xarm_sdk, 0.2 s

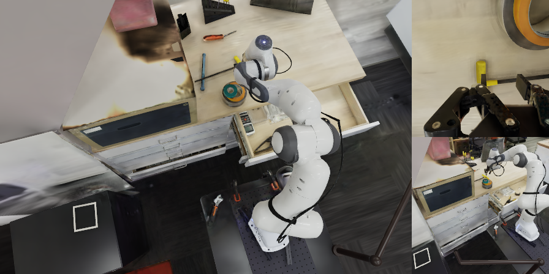R 743 -117 101, 24 1 -97, 7 100 2, 50. Camera 115 285 1269, 27 -9 -96, -29 -96 0
arm.set_servo_cartesian([742.9, -117.2, 101.2, 178.6, 14.1, 175.9])
arm.set_gripper_position(479)

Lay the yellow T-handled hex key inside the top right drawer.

arm.set_servo_cartesian([786.9, -132.7, 61.0, 179.6, 13.7, 176.8])
arm.set_gripper_position(477)
